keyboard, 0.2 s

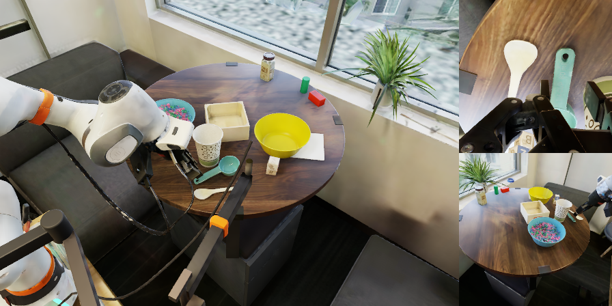R -87 693 592, 40 90 17, -41 0 91, 36. Camera 755, 1 73 69, 100 -1 0

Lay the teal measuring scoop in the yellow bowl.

> d4 f8 w2
